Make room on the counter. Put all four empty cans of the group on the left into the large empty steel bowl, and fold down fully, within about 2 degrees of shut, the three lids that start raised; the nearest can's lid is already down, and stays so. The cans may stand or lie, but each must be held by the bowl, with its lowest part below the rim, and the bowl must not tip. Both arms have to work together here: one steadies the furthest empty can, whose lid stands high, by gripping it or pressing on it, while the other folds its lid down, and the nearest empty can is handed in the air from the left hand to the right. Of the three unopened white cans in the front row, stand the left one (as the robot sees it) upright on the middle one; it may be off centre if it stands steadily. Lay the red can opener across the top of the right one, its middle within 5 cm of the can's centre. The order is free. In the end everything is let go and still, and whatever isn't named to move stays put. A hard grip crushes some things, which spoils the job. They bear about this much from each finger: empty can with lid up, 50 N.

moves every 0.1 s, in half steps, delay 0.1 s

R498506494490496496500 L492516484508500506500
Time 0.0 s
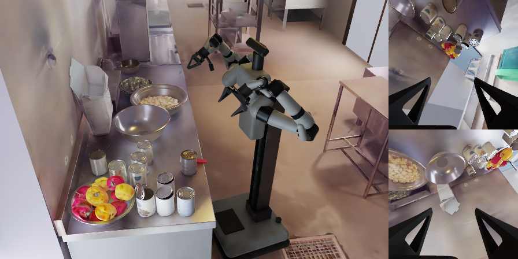C535 R490712710428564475500464407089e565737775 L534708591426563475560543432089e633737590

R498512486482492494500 L482530470516500512500
R498520478468486488500 L470558446530496520500
R498526474458482484500e512542486 L462572434538496526500e506564538
R496528470454480482500e512544484 L464580428544492526500e500566536
R500518466454480486500 L464562432542492530500
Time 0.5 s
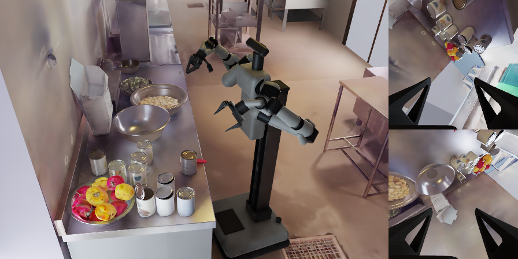C535 R488718706439563452503442419089e567742774 L527722579418556487554565446089e636746596

R500520468454480486500 L464558438542488530500
R498528470454480484500 L468564436546486526500
R496528472454480484500 L474564444546484522500e488542522
R498526470454480484500 L474564448546482520500e482544522
R496524474454482484500e498528488 L476546456544480522500
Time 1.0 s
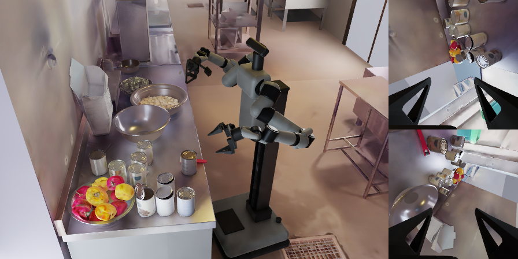C535 R488724696460543419504413451089e569748772 L518740565408540497540590484089e635756602

R496524474454480484500e492530488 L478544460544478518500
R496516472454480486500 L482548470546476512500
R496516472454482486500 L484546474546476510500e484534528
R496520468456482484500 L484540484546476512500e480538532
R494520466456482480500 L484536490546476510500
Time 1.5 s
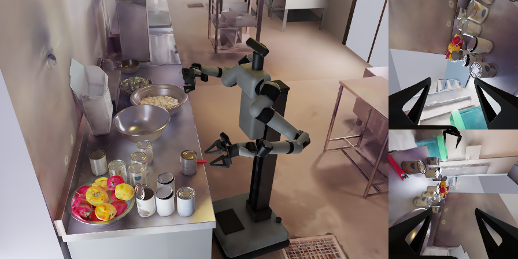C535 R487732689480510403491401491089e567754770 L514754557405531491527592529089e632764608

R490520460462486474500 L486536492546478508500
R486520454466488468500e464510492 L486536492546478510500
R480520448476492460500e464504494 L486538490546476510500
R474518446482498456500 L486538490546476508500
R474512444488500454500 L484536492546476508500
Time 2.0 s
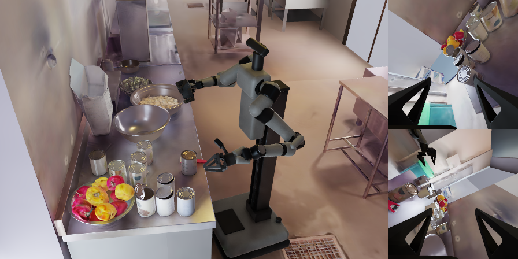C535 R483740677488486402459411518089e559755769 L511766554406531484512572568089e628771614

R480512440494500452500 L484536492546476510500
R478510442498500452500 L484538490546476510500
R480512442500500450500 L486538488546476508500
R476512442500500450500 L486540486548476508500
R478508442498500452500 L486542486548476508500
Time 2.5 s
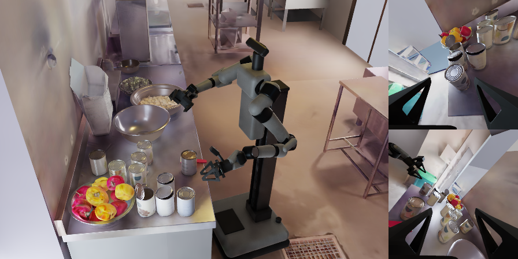C535 R477748663480492402422441521089e550752769 L507777552408533477491538592089e620776619

R474506442498502452500 L486542488546476506500
R472502442498502452500e446492478 L486540490544476506500
R472502442498502452500e446496470 L488528492532482506500
R466504446500504454500 L492520494522488504500
R468504446498504454500 L494510496512494502500
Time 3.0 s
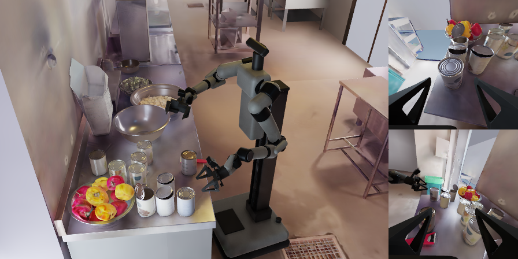C535 R472755648479504402404483520089e539751764 L505786550411537473472504596089e609781624

R470502446498504454500 L496504500
R476496458498502466500 Le508496490
R482490468496502478500 Le508496488
R488492484498502490500 L500506500
R494492494e490492498 L500506498
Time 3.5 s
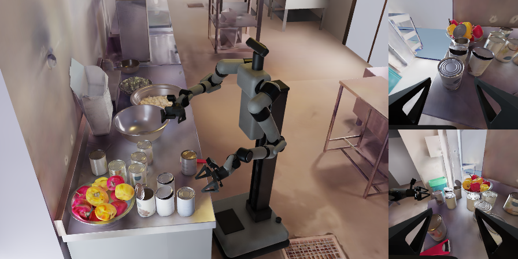C535 R467757638480511403403515522089e531755755 L504786550411537472470500595089e608781624

R496492498e492490502 L500504500
R496494500
R496492500
R496492500
R498494500
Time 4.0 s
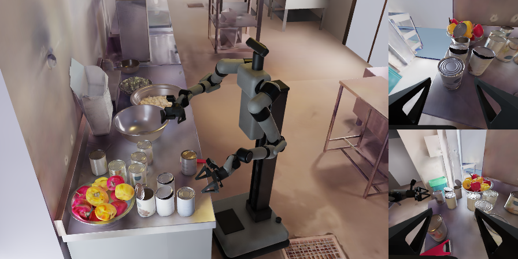C535 R467757637480511403404516522089e530754754 L504787549411537472470500595089e608781624

R498496500
hold
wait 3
L490522496
L482542490
L476554484
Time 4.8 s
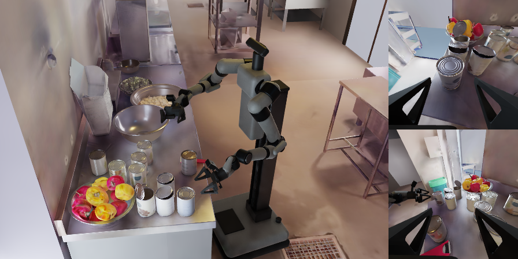C535 R467757637479511403404515522089e530754754 L503791550411538473471499596089e608781623

L472548478
L468532482
L470514482
L468498482
L466496484
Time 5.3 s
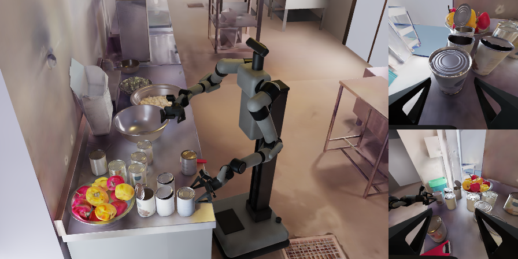C535 R467757637479511403404515522089e530754754 L496801547412538473471498596089e603781620

L466496486
L466496486
L470494486
L474494488
L482494492
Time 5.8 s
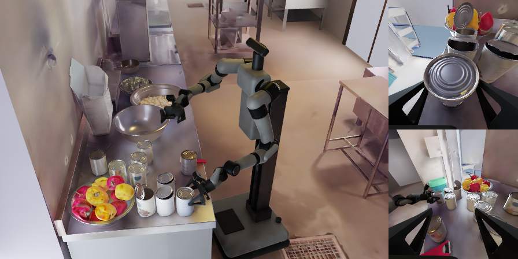C535 R467757637479511403404515522089e530754754 L489802544412538473471499596089e597780617

L488494494
L494496494498500500490
L498498496498498500490
L498496498498500500494
L498496498498500500494
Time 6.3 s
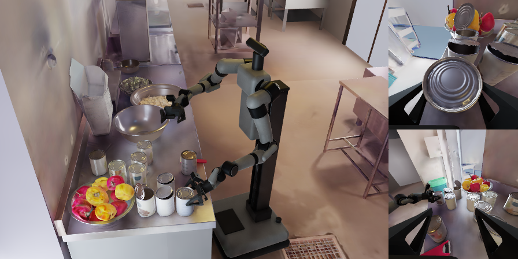C535 R467757637479511403404515522089e530754754 L487801543412538473471499596086e595779615

L498496498498500500494
L498496500498500502504
hold
hold
hold
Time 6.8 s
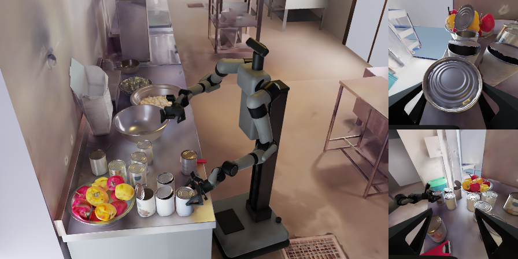C535 R467757637479511403404515522089e530754754 L487801543411538473470500596086e595779616

hold
L508478502
L514456504
L516416518500504500500
L514398534502510498500
L510386546502514500500
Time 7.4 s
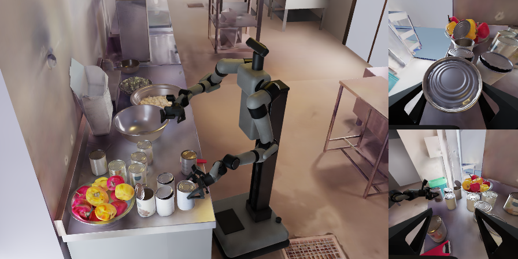C535 R467757637479511403404515522089e530754754 L488789546411538474472500596086e596779615

L508388548502514498500
L494394564504520498500
L482396574502526498500
L468412590502532498500
L459432600502534498500
